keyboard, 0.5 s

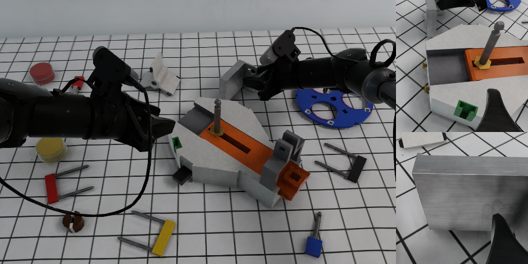R 108 539 597, -73 49 48, 56 1 83, 29. L -67 416 368, 71 55 44, 61 -15 -78, 35. Camera 581, -2 77 63, 100 2 0

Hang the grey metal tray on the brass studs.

R> a4 f2 w2 x2
